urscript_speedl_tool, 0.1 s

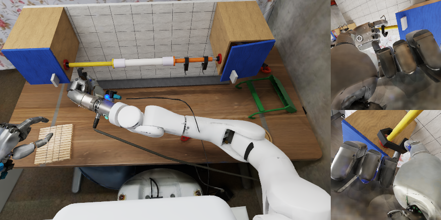R -301 604 512, -21 -8 98, 97 10 21, 10, tips -39 -156 236, -39 -175 237, -19 -147 138, 2 -149 134, 22 -156 126. L -388 616 308, 58 48 66, -19 -71 68, 36, tips -73 145 226, -73 191 227, -35 155 128, -17 158 123, 1 165 116. Camera 903, 0 85 52, 100 0 0

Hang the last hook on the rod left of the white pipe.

speedl(in_tool([0.007, -0.006, -0.002, 0.00, 0.00, 0.00]), a=5) # right
rq_move(255) # right
set_thumb([0.000, 0.000, 0.000]) # right
set_index([0.000, 0.000, 0.000]) # right
set_middle([0.000, 0.000, 0.000]) # right
set_ring([0.000, 0.000, 0.000]) # right
set_little([0.000, 0.000, 0.000]) # right
speedl(in_tool([0.000, 0.000, 0.000, 0.00, 0.00, 0.00]), a=5) # left
rq_move(154) # left
set_thumb([0.000, 0.000, 0.000]) # left
set_index([0.000, 0.000, 0.000]) # left
set_middle([0.000, 0.000, 0.000]) # left
set_ring([0.000, 0.000, 0.000]) # left
set_little([0.000, 0.000, 0.000]) # left
